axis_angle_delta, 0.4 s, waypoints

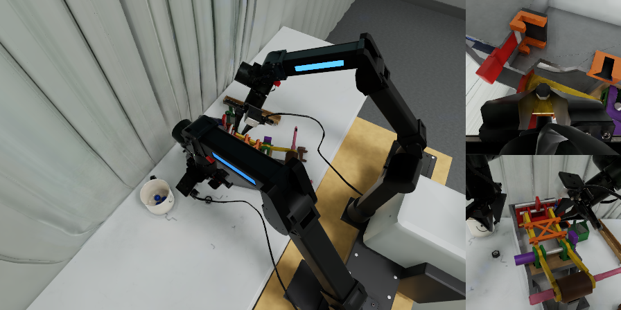R 476 -13 151, 2 75 -67, -86 -33 -40, 20. L 464 163 132, 4 -3 -100, -99 14 -4, 43. Camera 192 420 874, 30 -42 -86, -83 -56 -1

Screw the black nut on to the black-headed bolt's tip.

right rotation: 0.97 0.23 0.07 0.1; gripper: 0.0
left position: 0.0 2.1 -7.6; rotation: 0.16 0.51 0.84 4.4; gripper: 4.4
